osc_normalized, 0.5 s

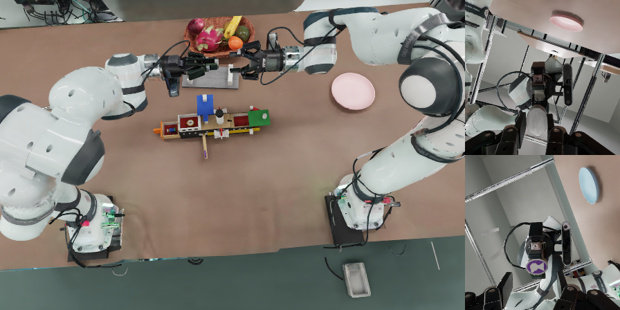R 416 -58 341, -1 100 1, -36 1 -93, 54. L 418 6 344, 1 -100 -1, 94 1 -34, 25. Camera -203 -15 1121, 34 -2 -94, -8 -100 -1

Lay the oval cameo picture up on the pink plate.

[-0.003, 0.135, 0.004, 0.000, 0.000, 0.000, -0.28, 0.000, 0.000, 0.000, 0.000, 0.000, 0.000, 1.00]
